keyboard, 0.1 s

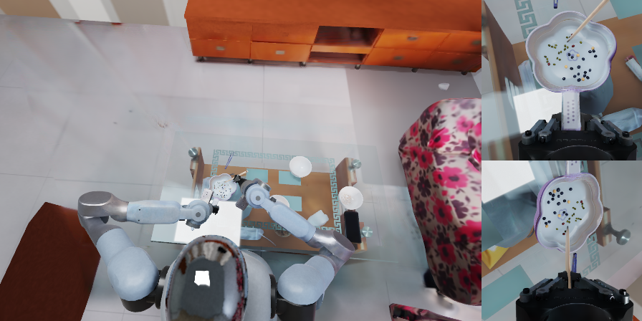R 0 1131 445, -29 75 59, -78 -55 32, 5. L -111 1202 311, 12 94 32, 93 0 -36, 28. Camera 1226, 2 90 43, 100 -2 0

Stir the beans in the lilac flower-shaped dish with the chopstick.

R> a9 s7 x5 L> x28
